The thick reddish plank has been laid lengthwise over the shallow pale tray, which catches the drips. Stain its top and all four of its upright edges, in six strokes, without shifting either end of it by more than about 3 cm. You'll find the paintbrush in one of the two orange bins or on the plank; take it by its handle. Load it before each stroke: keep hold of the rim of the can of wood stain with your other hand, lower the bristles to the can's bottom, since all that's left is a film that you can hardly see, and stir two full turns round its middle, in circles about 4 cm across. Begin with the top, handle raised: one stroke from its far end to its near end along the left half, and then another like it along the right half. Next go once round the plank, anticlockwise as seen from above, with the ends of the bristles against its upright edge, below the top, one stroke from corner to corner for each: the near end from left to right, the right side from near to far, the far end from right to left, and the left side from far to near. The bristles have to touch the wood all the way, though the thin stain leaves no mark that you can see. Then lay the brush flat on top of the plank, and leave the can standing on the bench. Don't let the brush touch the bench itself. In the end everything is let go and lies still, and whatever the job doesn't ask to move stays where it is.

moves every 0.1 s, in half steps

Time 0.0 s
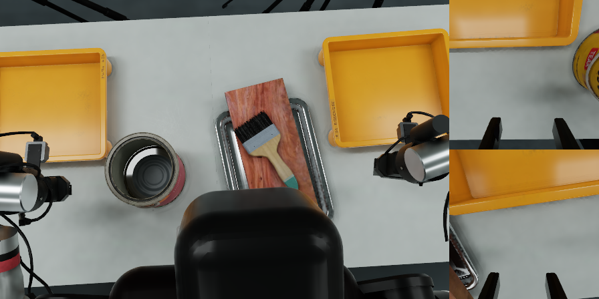C581 R601755278502599515600499494050e617681217 L402741268502596528600496505049e405695201

L509498509500502498500e495498508
L534492530500510494500e486492527
L565486554501522488500e474482552
L588476566501528484500e465470574
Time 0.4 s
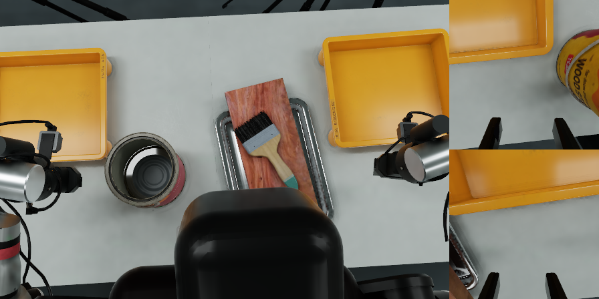C581 R601755278502599515600499494050e617681217 L412739275512596527599489496049e402692208

L596470562495530484500e460456590
L591466546489528487500e458442597
L572462529482524493500e460428596
L549462511478516499500e464418586
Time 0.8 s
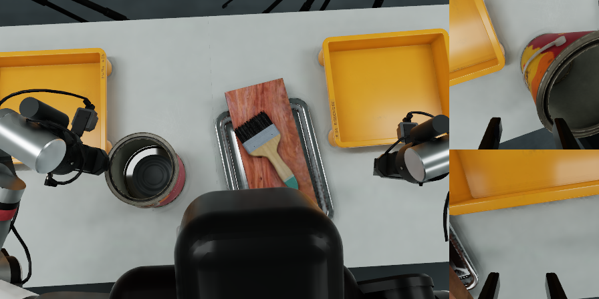C581 R601755278502599515600499494050e617681217 L430732282524596514596479480049e394680226

L524460500478506503500e469412572
L504462494478498505500e476416553
L490466493482492507500e481426539
L486474493486490507500e486440523
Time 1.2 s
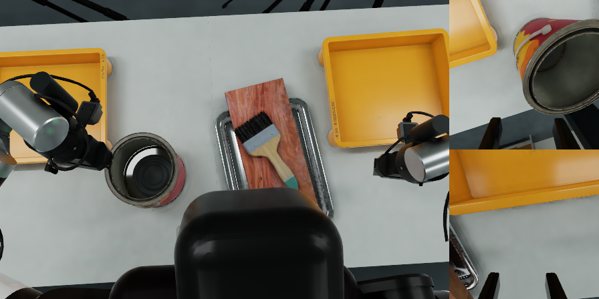C581 R601755278502599515600499494050e617681217 L431725280522598500597478486049e389665236

L488484495492492503500e493462512
L494494500e498486504
hold
hold
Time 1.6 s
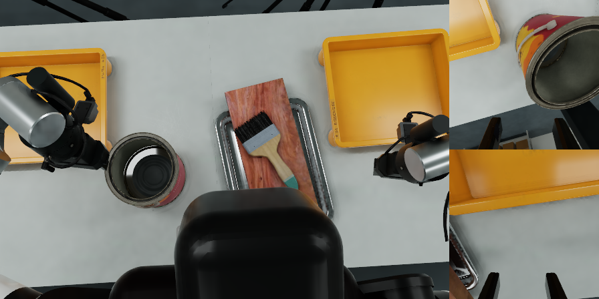C581 R601755278502599515600499494050e617681217 L430723280521598498597479489049e388661237

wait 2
Re500500500
R498502500500504500500e500502500
R496502500500508500500e498502500
R492504499500510500500e498504500
R488504499502512500500e496504500
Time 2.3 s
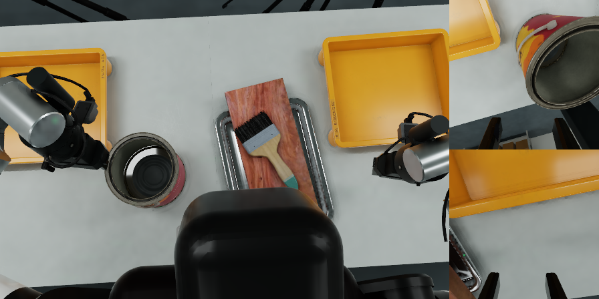C581 R600755278503599515599499488050e617682217 L430724280521598498597479489049e388661237

R486506499502516500500e496506498
R484508497500520500500e494508500
R482508497500522498500e494508500
R480506499502524498500e494508500
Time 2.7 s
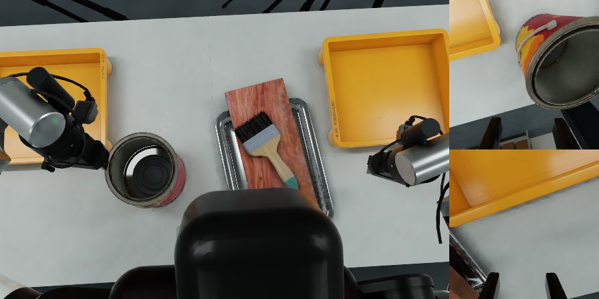C581 R597757278507599515596498473050e616683217 L430724280521598498597479489049e388661237

R478508499502526500500e494508498
R476508498502528500500e492510497
R474508498502530500500e492512497
R470508498504532502500e490512497
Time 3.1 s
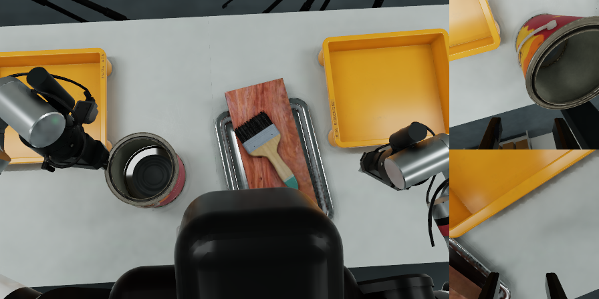C581 R593758278510598515588499452050e614685216 L430724280521598498597479489049e388661237

R470508498504534502500e490512497
R470508496502536502500e490512497
R468508498502538502500e490512499
R464506500504538502500e490512499
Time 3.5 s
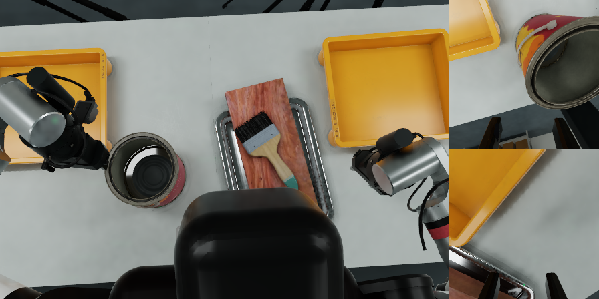C581 R587760277513598514571501429050e612688216 L430724280521598498597479489049e388661237

R464506500504538502500e488512497
R462506499504540502500e488512497
R462504499506540504500e488512497
R460502497506540506500e488512495
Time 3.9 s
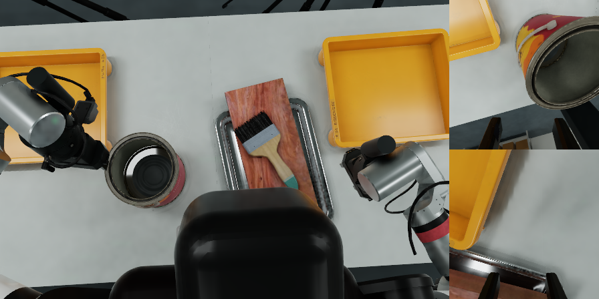C581 R579761277515598513546505412050e610690215 L430724280521598498597479489049e388661237

R460502497504542506500e488512495
R460502497504544506500e486514499
R460500499504542506500e486514497
R458500499503542508500e486512497
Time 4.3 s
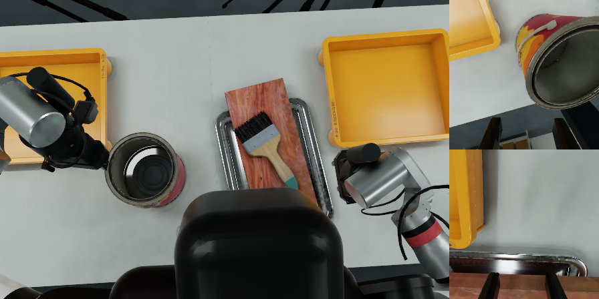C581 R572761277514598511515509402050e607693215 L430724280521598498597479489049e388661237

R458498499505542508500e488512497
R458496499505542508500e488510497
R460496497503540510500e486512497
R460494499503540510500e486512499
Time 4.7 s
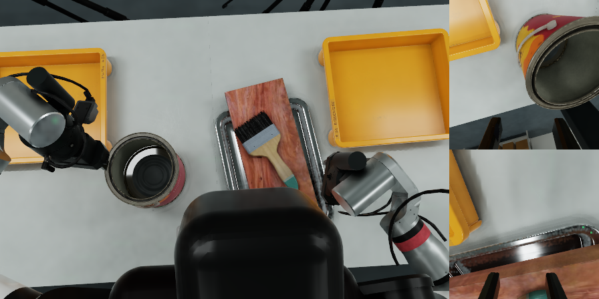C581 R564761276511599510483511402050e605695214 L430724280521598498597479489049e388661237

R460494499503540510500e486510499
R460492499503538510500e486510499
R462492499503536512500e488510499
R462492499503534512500e488508499
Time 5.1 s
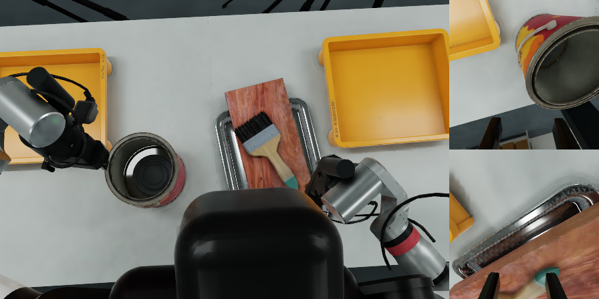C581 R556759276506599509455511411050e602697213 L430724280521598498597479489049e388661237

R466492500501534512500e488510499
R466490498501532512500e488510499
R468490500501530510500e488508499
R470492498501528510500e490508501
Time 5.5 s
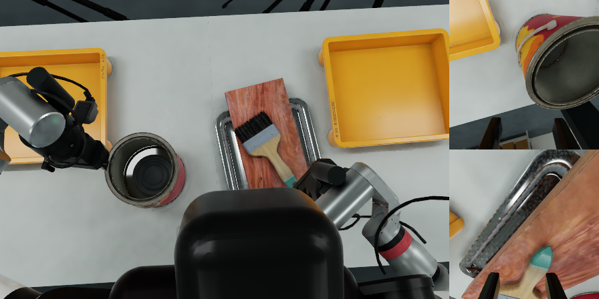C581 R550758276500600509434507425050e600698213 L430724280521598498597479489049e388661237

R472490500501526510500e492506499
R476490500501522510500e492506499
R478492501499520508500e492506499
R480494499499518508500e492504499
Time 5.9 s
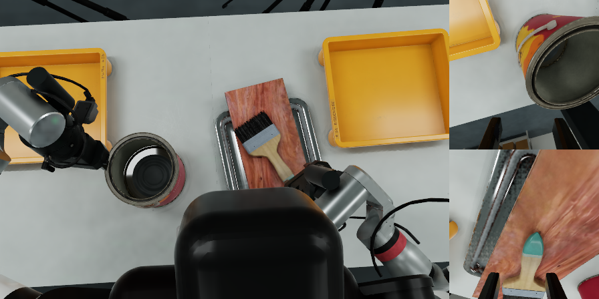C581 R546756276496599509423503437050e599699213 L430724280521598498597479489049e388661237

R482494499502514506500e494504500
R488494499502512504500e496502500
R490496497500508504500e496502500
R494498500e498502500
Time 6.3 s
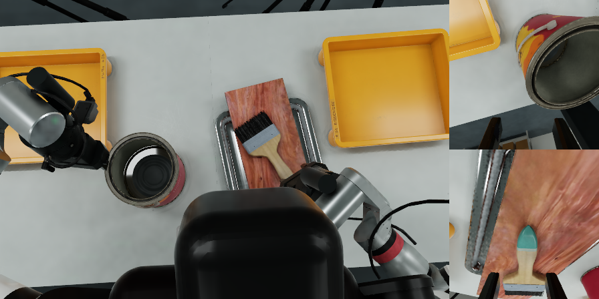C581 R543755276494599510418501442050e598700213 L430724280521598498597479489049e388661237

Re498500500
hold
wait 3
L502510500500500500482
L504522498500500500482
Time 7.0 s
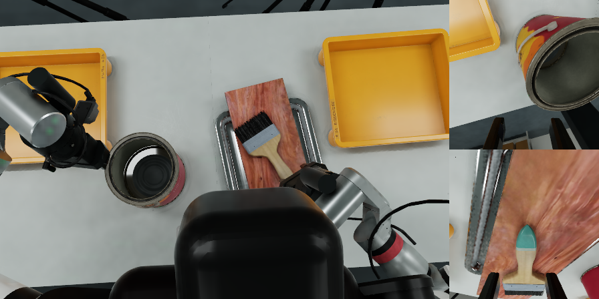C581 R543755275493599510418500443050e598700213 L430725280521598498597479489038e389661237

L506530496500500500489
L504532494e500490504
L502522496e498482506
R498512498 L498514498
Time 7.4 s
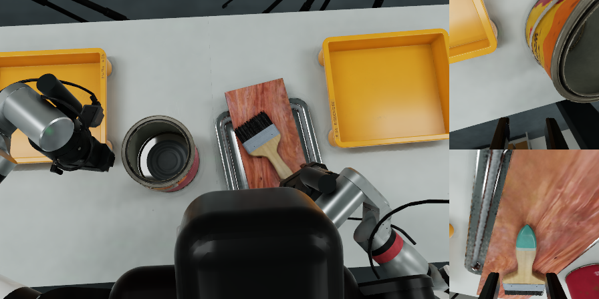C581 R543755276493599511418500443050e598700213 L431730280521598498597479489032e389661238

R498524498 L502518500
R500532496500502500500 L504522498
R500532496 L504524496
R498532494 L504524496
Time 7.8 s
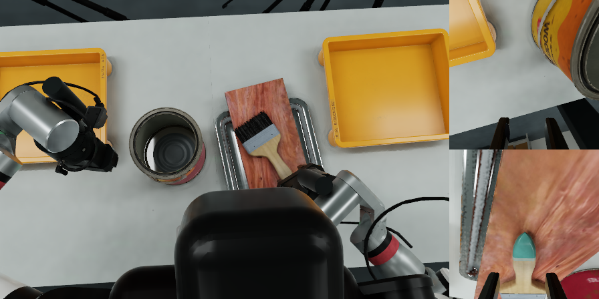C581 R542761275492599511418500443050e597700211 L432734280521598499597479489032e389663238

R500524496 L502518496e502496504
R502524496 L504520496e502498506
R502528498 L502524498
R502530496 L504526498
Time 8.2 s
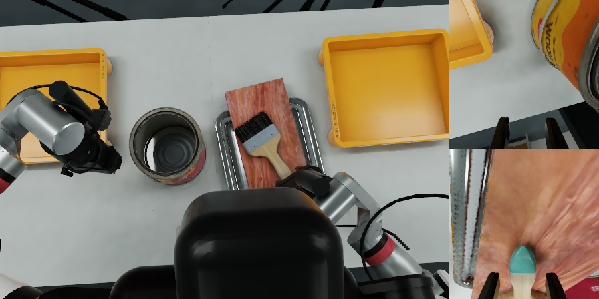C581 R542766275492599511418500443050e596701210 L433739280521598498597479489032e390664239

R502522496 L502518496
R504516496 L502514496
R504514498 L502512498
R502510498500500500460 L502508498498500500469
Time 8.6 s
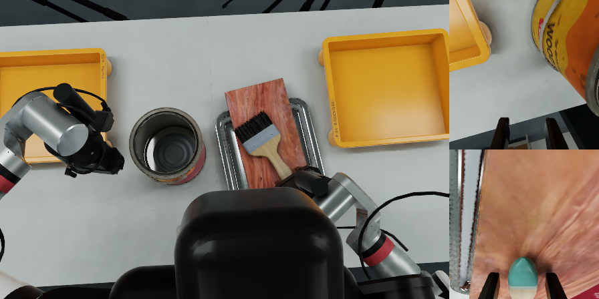C581 R542768275492599511418500443043e595701210 L434741279521598498597479489025e391665239

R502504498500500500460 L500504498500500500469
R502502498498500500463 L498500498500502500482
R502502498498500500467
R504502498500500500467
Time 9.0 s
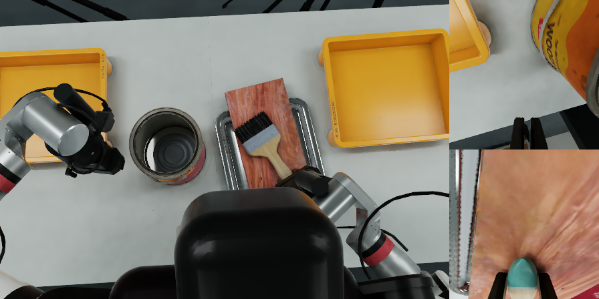C581 R542768275492599511418499443033e595701210 L434742279521598498597479489000e391666239

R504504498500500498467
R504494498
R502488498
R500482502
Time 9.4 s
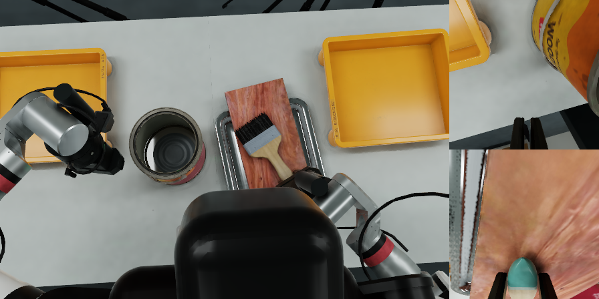C581 R542767274493599510418500443033e595701210 L434742279521598498597479489000e391665239

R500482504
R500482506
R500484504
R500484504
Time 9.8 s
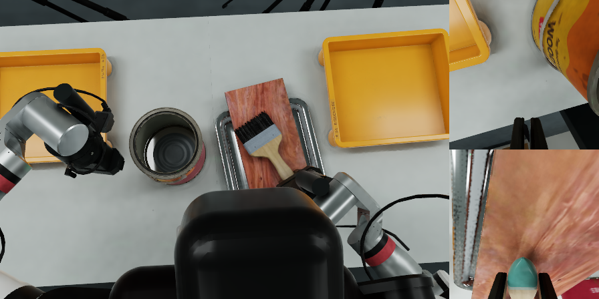C581 R542765274493599510418500443033e596701210 L434742279521598498597479488000e391665239

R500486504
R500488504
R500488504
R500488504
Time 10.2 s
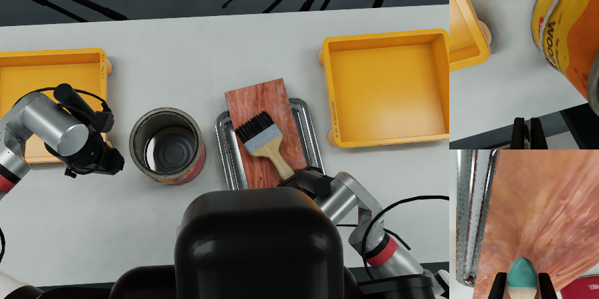C581 R542763274493599510418500443033e596701210 L434742279521598498597479488000e391665239

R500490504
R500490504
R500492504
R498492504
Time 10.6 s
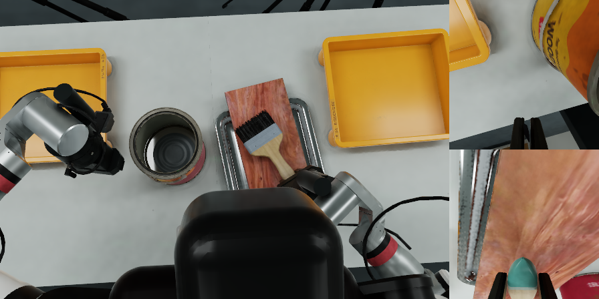C581 R542762274493599510418500443033e596701210 L434742279521598498597479488000e391665239

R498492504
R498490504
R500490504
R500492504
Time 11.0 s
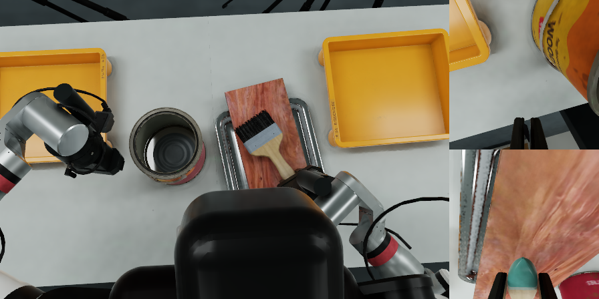C581 R542761274493599510418500443033e596701211 L434742279521598498597479488000e391665239

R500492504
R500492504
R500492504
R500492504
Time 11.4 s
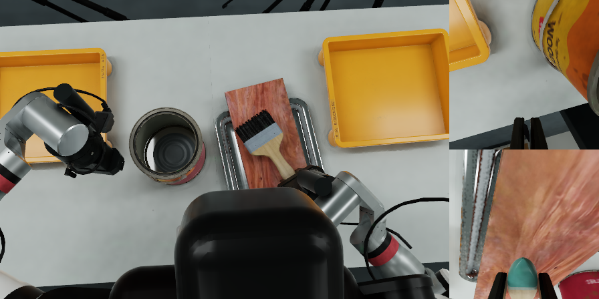C581 R542760274493599510418500443033e597700211 L434742279521598498597479488000e391665239

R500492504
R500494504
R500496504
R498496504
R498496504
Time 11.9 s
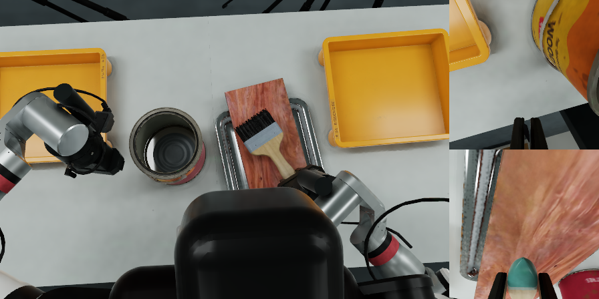C581 R542759275493599510418500443033e597700211 L434742279521598498597479488000e391665239

hold
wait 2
L502490504500500500531
L502478506500500500531
L501470512500498500523
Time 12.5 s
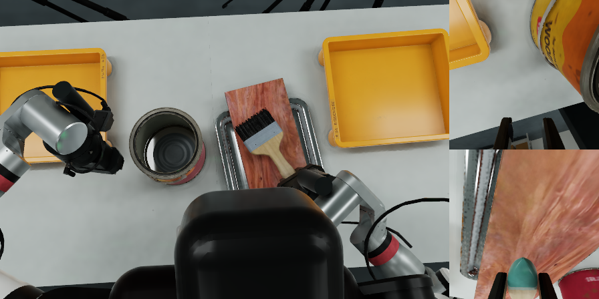C581 R542759275493599511418500443033e597700211 L434739279521598497597479489028e391665239

L499470512500498500505
L499478510
L505484514
L513486519
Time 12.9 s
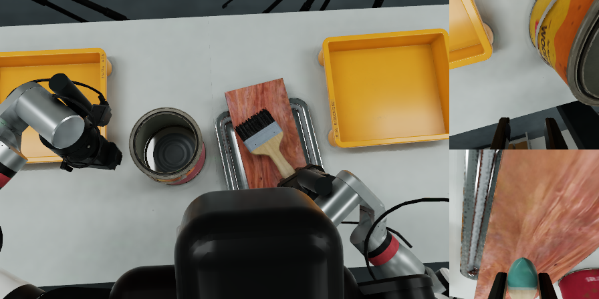C581 R542759275493599511418500443033e597700211 L434734282521598497597479489031e391663241

L519486523
L519488523
L517488523e512488527
L515490521e510484525
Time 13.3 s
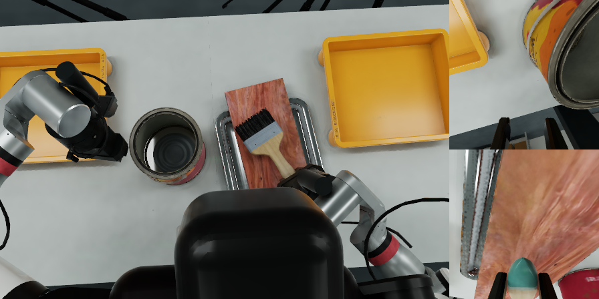C581 R542759275493599511418500443033e597700211 L438732286521598497597479489031e394663245

L515496523
L519502523
L521504523
L519504523
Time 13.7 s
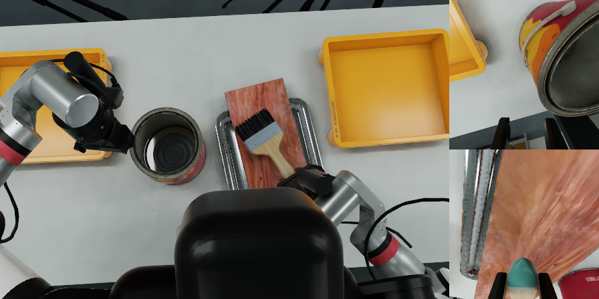C581 R542759275493599511418500443033e597700211 L441732290521598497597479489031e397663250

L519504519
L515504515e513490519
L511508513e509488517
L507512513
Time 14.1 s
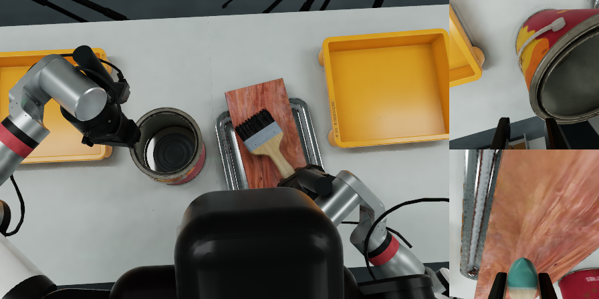C581 R542759275493599511418500443033e597700211 L444733293521598497597479489031e399663253

L509514509
L510514507
L507512509
L508510507
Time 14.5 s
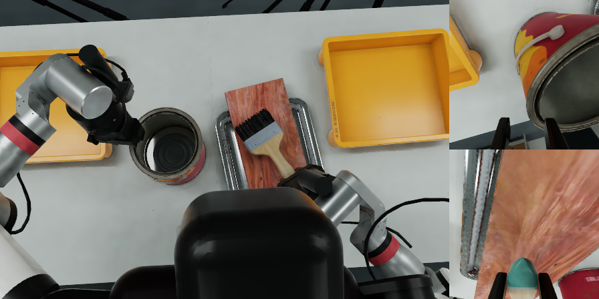C581 R542759275493599511418500443033e597700211 L446735294521598497597479489031e401664254

L506510504
L504512502
L502512502
L502512500e502494504
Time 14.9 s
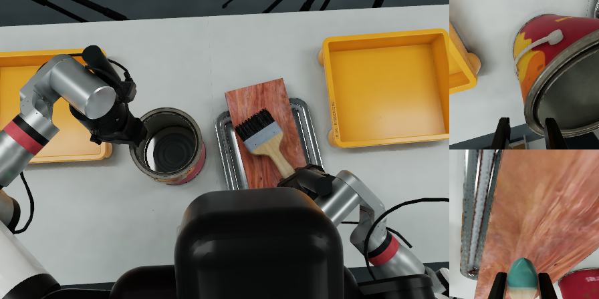C581 R542759275493599511418500443033e597700211 L447737294521598497597478489031e402665255

L500510500e500494504
L498506502
L500506502
L500508502
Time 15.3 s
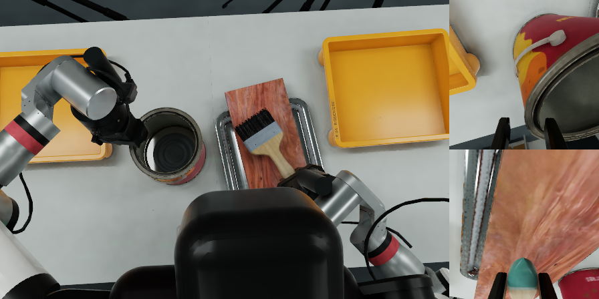C581 R542759275493599511418500443033e597700211 L447738294521598498597479489031e402665255

L502508502
L502508500
L502508500
L500508500
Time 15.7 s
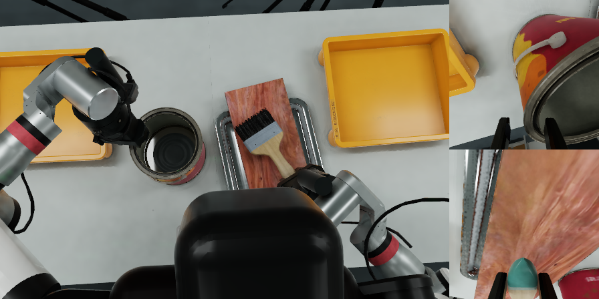C581 R542759275493599511418500443033e597700211 L447739295521598498597479489031e402665255

L500508500
L500508500
L500508500
L500508500
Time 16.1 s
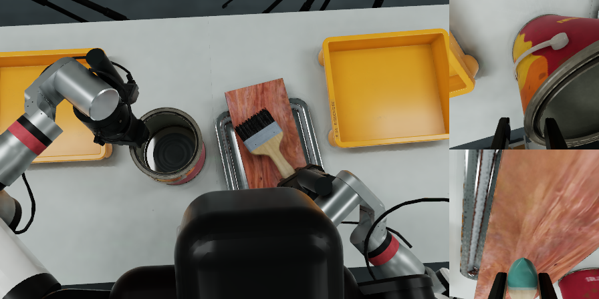C581 R542759275493599511418500443033e597700211 L447740295521598498597479489031e402666255

L500508500
L500508500
L500506500500500502469
L500504500500500502469
